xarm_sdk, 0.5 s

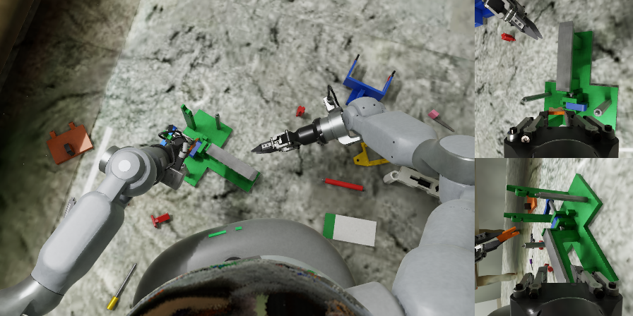R 398 -121 131, -1 91 -42, 3 -42 -91, 36. L 428 52 201, 36 -37 -86, -66 55 -51, 23. Camera 115 -5 1261, 24 -5 -97, -20 -98 0
right.set_servo_cartesian([397.5, -120.5, 130.8, -115.0, -1.7, 1.1])
right.set_gripper_position(319)
left.set_servo_cartesian([428.3, 52.4, 201.3, -149.0, -2.7, -131.8])
left.set_gripper_position(206)

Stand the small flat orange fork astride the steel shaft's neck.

right.set_servo_cartesian([392.2, -121.7, 128.5, -115.2, -1.2, 1.3])
left.set_servo_cartesian([446.3, 31.3, 149.0, -164.9, -4.8, -133.3])
left.set_gripper_position(0)
